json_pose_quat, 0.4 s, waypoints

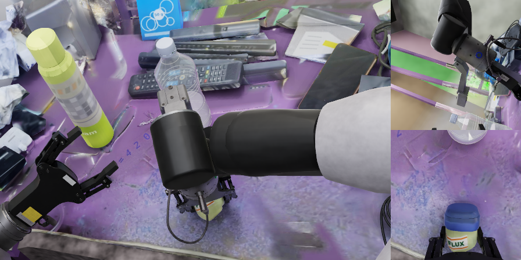R 368 -47 25, 23 7 -97, 31 -95 0, 48. L 365 97 171, 62 -75 25, -15 -42 -90, 70. Camera 6 -207 731, 56 22 -79, 12 -97 -19
{"right": {"position": [0.368, -0.047, 0.025], "rotation": [0.017, -0.981, -0.155, -0.118], "gripper": 0.048}, "left": {"position": [0.365, 0.097, 0.171], "rotation": [0.119, -0.315, 0.527, -0.781], "gripper": 0.070}}

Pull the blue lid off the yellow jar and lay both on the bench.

{"right": {"position": [0.366, -0.045, 0.106], "rotation": [0.229, -0.938, -0.179, -0.188], "gripper": 0.005}, "left": {"position": [0.363, 0.089, 0.177], "rotation": [0.157, -0.267, 0.544, -0.780]}}
